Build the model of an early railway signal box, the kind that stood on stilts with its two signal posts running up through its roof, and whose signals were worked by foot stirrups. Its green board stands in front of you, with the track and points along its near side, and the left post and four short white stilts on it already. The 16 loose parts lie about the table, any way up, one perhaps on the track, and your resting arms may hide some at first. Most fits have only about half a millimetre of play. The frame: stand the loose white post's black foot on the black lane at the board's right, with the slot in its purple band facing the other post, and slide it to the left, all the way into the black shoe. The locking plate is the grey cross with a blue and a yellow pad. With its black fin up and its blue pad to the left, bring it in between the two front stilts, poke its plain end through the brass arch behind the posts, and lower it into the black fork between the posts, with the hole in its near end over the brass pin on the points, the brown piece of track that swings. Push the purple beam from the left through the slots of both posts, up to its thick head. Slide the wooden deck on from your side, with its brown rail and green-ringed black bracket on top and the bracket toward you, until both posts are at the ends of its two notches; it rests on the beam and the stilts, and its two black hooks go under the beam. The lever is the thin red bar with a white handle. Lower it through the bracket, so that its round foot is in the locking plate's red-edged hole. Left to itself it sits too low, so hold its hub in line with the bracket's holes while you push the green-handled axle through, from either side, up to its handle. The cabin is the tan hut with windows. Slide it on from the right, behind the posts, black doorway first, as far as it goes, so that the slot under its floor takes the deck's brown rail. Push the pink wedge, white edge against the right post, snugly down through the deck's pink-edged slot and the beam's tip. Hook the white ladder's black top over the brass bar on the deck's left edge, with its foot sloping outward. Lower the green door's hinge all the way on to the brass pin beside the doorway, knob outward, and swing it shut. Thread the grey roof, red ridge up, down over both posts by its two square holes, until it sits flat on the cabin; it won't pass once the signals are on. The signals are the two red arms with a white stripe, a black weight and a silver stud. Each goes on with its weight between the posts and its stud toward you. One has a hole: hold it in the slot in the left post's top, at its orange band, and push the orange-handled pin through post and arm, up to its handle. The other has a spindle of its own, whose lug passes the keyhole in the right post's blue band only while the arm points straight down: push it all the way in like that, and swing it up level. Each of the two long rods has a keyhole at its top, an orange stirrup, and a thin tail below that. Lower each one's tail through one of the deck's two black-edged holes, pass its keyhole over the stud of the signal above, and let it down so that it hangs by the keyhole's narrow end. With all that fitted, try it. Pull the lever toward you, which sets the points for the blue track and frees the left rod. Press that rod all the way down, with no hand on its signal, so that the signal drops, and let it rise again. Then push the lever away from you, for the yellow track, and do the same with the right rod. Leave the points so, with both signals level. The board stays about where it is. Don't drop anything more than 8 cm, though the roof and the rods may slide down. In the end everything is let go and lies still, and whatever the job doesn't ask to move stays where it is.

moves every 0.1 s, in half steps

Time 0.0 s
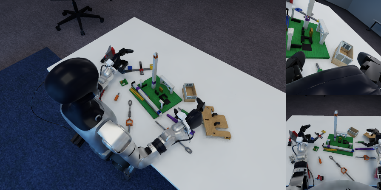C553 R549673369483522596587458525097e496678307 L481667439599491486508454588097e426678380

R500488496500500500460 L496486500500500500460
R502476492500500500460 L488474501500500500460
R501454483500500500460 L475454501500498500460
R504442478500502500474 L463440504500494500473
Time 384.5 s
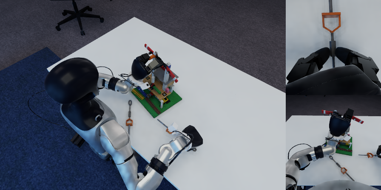C553 R540686330480595523573500568010e497663280 L515632396584500555527414458022e445659395

L499500502500498500505
L499500502500500500505
L500500500500500500505
R494480513499492484494 L488502492499500502506
R490458526499484471494 L476504486496500503506
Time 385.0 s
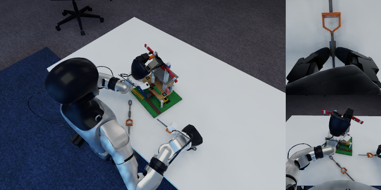C553 R539684331483596522571496570010e497663280 L514631396583500555528414458022e444659395

R488442534497478459494 L460506472491502509506
R485442535497478459494 L450512465486504515506
R485442535497478459494 L453518464480508524505
R485442537497478459494 L460522468475508530505
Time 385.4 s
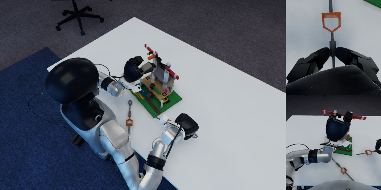C553 R537674338505598519557482580010e499661280 L507633391584514553537414465023e439657398

R487444536498478457494 L469524472473508534505
R487446536498478457494 L471524473473508534505
R485450535496478458494 L472528475472508535505
R485452535496478458494 L473528478472508535505e483502503
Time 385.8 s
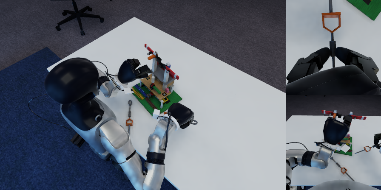C553 R536664344527594520539471587010e503658281 L503637387580541545554419478024e437655400

R485454535497478459494 L473530478475508534500e484506501
R485456535497478459494 L475530479475506534500
R485460535497478459494 L474532481475506534500
R485462535496478458494 L474536481473506534500
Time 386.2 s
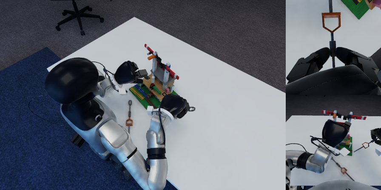C553 R534655351547585524518464592010e507655284 L499643384570563533570430487024e435655401

R485466535496478458494 L474540481473506534500
R485466535496478458494e516500518 L474544481472506535500
R486470533497478461494e513502519 L474550481472506535500
R488472534497478461494 L474556481471506537500e486520493
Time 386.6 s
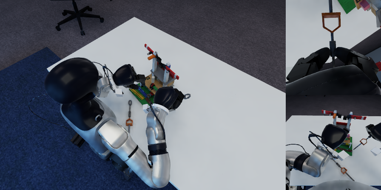C553 R531648357563571531495464593010e510654287 L495650380557580519582443495024e434656401

R491478533495480460494 L472562480470506539500e482524491
R490480535496480458494 L472562480473506538500
R490482535496480458494 L475562479473508538500
R490484535495480460494 L475566479473508538500
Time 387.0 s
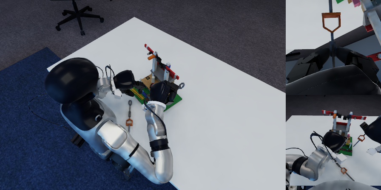C553 R529643364575554539474470592010e513653290 L491661377538593503593462499024e432659399

R491486533495480460494 L473572478473506538500
R493488534495480460494 L473572478471506537500
R493492534495480460494 L473574478473508538500e467532482
R492492536496480458494 L472576480473508538500e466534479
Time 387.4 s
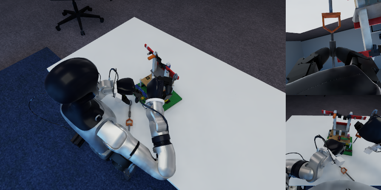C553 R526640370580535549455481587010e515651293 L487674374516598486599484501024e427663397

R492494536497480459494 L475574479474508536500
R493496534498480463494 L476568480476508533500
R496500522497486474494 L483550485482504525500
R496498527499492484494 L489526490490502513500
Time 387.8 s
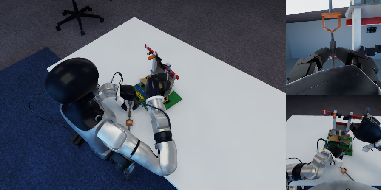C553 R525639376579519558443493582010e517651296 L484684372499597474600501498024e424666395

R493494534500496491494 L494510495496502505500
R492494536499498493494 L496506494
R499502521 L495506496
R501504516 L495506496e492512489
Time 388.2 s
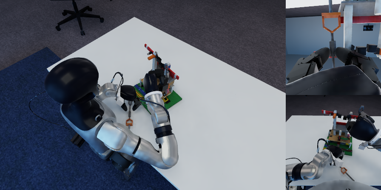C553 R523638381579516559440496580010e518652301 L484685371498596473600502498024e423666395

R499502517 L495504496e493514488
R498500519
R499500515
R505504509
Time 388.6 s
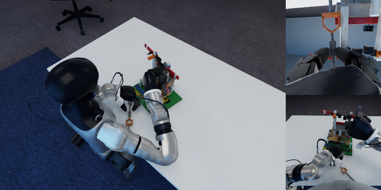C553 R522639383579516559441496580009e518653304 L483685371497596472600502498024e423668393

R506508505
R505512504501500503494
R503508504e503494499
R503502504e503492499
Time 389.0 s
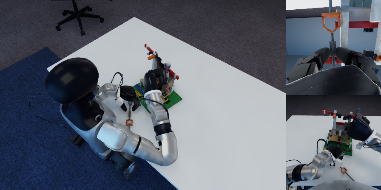C553 R523641384579517559441497581009e518653304 L483685371497596473600502498024e422668393

hold
R501496503
R501494503
R501494503
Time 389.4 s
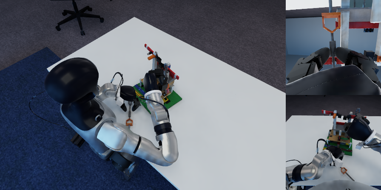C553 R523641384579517559441496581009e518652304 L483685371497596472600502498024e422668393

R501496503
hold
hold
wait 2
R498500499 L500512496
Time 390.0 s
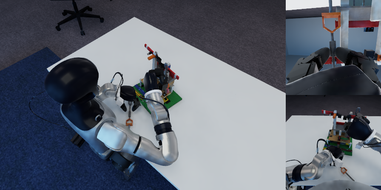C553 R523641384579517559441495581009e518653304 L483686371497596472600502498024e422668393

L500522491
R496500498 L498526490
R495500497499498502494 L498524490
R495502497 L499520493
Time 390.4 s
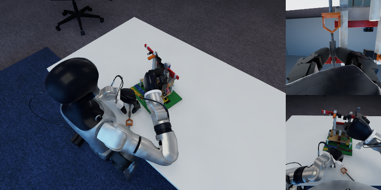C553 R522641384579517559440495580009e518653304 L483690370497596472600502498024e421670391

R496502498 L501518494
L501510494
L501512494
L499514493
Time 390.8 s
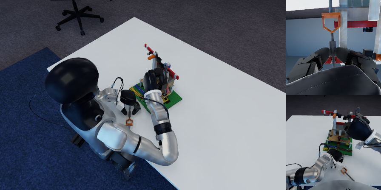C553 R522641384578518560440495580009e519652304 L483692369497596472600502498024e421670390

Re503488495 L499514493
Re503488495 L500508496
L500504496
L499502497
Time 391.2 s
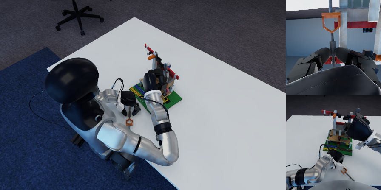C553 R522641384578518560440495580009e519651304 L483693369497596473600502498024e420671390

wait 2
L499500497
L497502496
L499500497
hold
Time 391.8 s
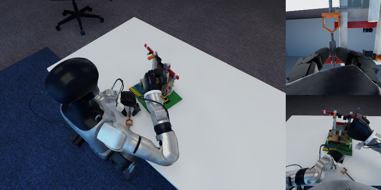C553 R522641384578518560440495580009e519651304 L483693368497596473600502498024e420671390

hold
hold
R498498499501500503495 L499500497500500500474
R499500497502498505495 L499500497500500500474
R498504499 L500500500500500500485
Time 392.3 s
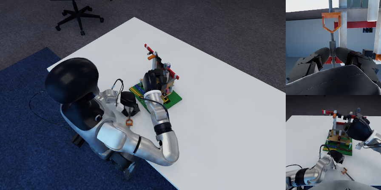C553 R522641384578519560440494580009e519651303 L483693368497596472600502498010e420671390

R502510501 L501498503500500500494
R502514501 L501498503500500500494
R504520502 L502498501500500500494
R504520502
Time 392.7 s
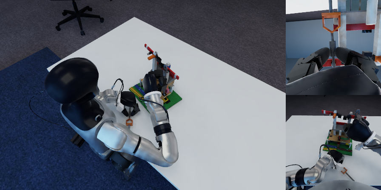C553 R522643384577519561440493579009e518652303 L483693368497596472600502498010e420671390

R504520502
R502514501
R503510499e501494498
R503506499e503492499
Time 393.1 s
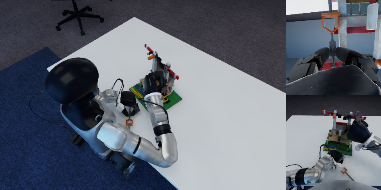C553 R522644384577519560440493579009e518653303 L483693368497596472600503497010e420671390

R502504501
R502504501
hold
hold
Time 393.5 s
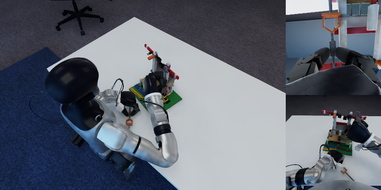C553 R522645384577519560440493579009e518652303 L483693368497596472600502497010e421671390

hold
R502510501 L500482500
R502516501 L500468500
R502516501497500501495 L500464500
R501512503 L500468500
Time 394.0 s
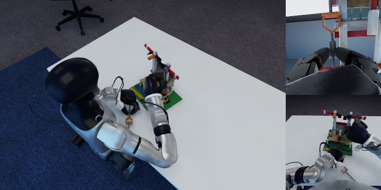C553 R523647384577520560440493579009e518653302 L483689368496596472600504497010e423670391

R501510503 L500472500
R500510500 L502476501
R500508500 L501480503
R500508500e503490499 L501480503
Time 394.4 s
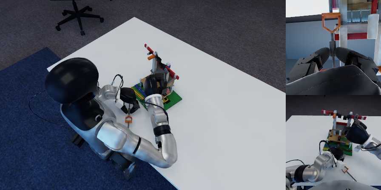C553 R523648384577521560440493579009e518653302 L483685368496596472600504497010e425669392

R500506500e504488500 L501482503e503504495
R500510500 L501488503e500508491
R502512501 L503494504
R502508501 L500498504
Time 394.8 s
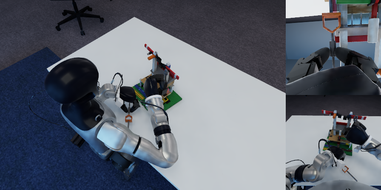C553 R523650384577521560440493580009e518652302 L483683368496596472600503497010e425669392

R499504502 L501500503
hold
hold
hold
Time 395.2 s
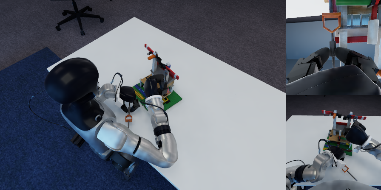C553 R523650384577521560440493579009e518653302 L483683368497596472600502497010e425669392

hold
R498500499499500502495
R498502499
R504502502496500505495
R506500505494500508495
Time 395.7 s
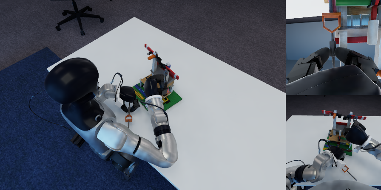C553 R523650384577522560440493580009e518653303 L483683368497596472600502498010e425669392

R510498507494500508495
R513498506494500508495
R509498504
R505498503
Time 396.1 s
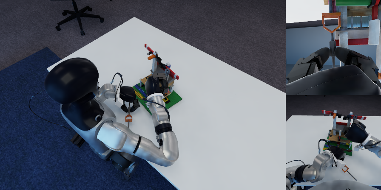C553 R524651385576528559440493580009e519652303 L483683368497596472600503498010e425669392

R504496502
R502494501
R502494501
R502494501
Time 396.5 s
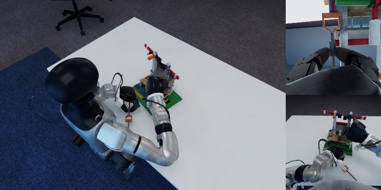C553 R525651385576528559440493580009e519651304 L483683368497596472600503498010e425669392

hold
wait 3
R499500497
R497500496
R497500496
